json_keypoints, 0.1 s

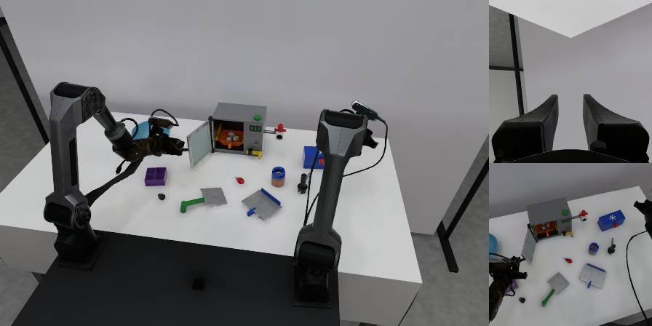R 518 -449 197, 75 -48 -45, 59 80 14, 23. L 436 172 132, 80 -38 -46, 43 90 0, 15. Camera -498 -229 888, 75 13 -65, 18 -98 0
{"right": {"points": [427.6, -391.2, 250.6, 505.3, -465.8, 193.4, 530.9, -431.2, 199.6]}, "left": {"points": [339.5, 217.9, 187.3, 443.3, 187.7, 132.3, 428.2, 156.1, 132.4]}}

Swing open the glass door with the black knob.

{"right": {"points": [427.7, -391.1, 250.7, 505.2, -466.0, 193.4, 531.2, -430.8, 199.8]}, "left": {"points": [354.3, 233.1, 187.0, 457.5, 202.9, 131.5, 444.6, 174.9, 131.4]}}
